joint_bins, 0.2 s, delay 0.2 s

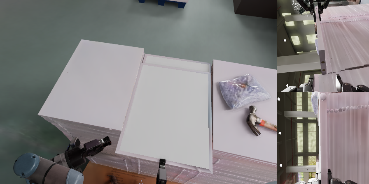R joints 128 -117 144 -203 -125 -87, 311 -51 24, 100 7 -5, -5 -1 -100, 13. L joints 84 -122 119 3 -226 96, 351 189 19, 65 -76 0, 7 6 -100, 44. Camera 132 10 768, 55 12 -83, 21 -98 0

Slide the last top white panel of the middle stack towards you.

133 127 128 131 124 129 128 128 128 128 128 128 128 127
